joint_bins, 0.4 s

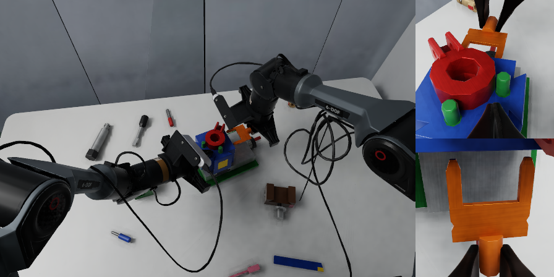R joints 26 125 -96 -8 58 -76, 427 -128 102, 19 -3 -98, 94 28 17, 15. L joints -26 117 -48 44 -46 -18, 358 1 112, 44 -79 -43, -87 -49 0, 0. Camera 10 48 710, 55 -8 -83, -14 -99 0

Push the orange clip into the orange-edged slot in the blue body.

131 129 126 128 129 130 0 128 128 128 128 128 128 0
